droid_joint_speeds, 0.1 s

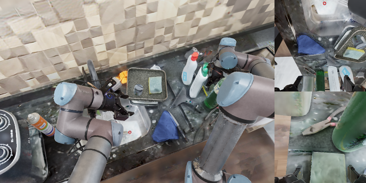R joints 52 -58 90 -100 -96 -34, 502 -564 47, -35 13 -93, 6 99 12, 88. L joints 58 -88 111 -139 -128 55, 459 -11 297, -4 -70 -71, 100 -7 2, 80. Camera 116 80 1025, 47 -17 -86, -34 -94 0

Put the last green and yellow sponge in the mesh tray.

[0.06, 0.18, -0.25, 0.31, -0.10, 0.12, 0.00, 0.00, 0.00, 0.00, 0.00, 0.00, 0.00, 0.08]
